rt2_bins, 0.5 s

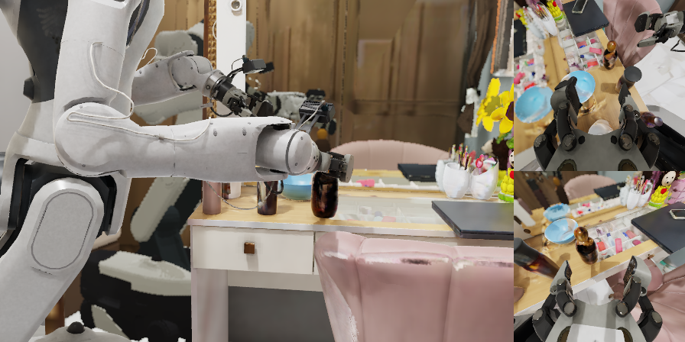R 455 -190 145, 77 57 -27, 58 -81 -5, 100. L 408 67 228, 59 -65 -48, -76 -65 -6, 68. Camera -98 -1087 345, 38 90 -20, 92 -39 1

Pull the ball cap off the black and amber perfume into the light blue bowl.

0 128 139 114 134 113 149 44 154 90 116 134 138 96 112
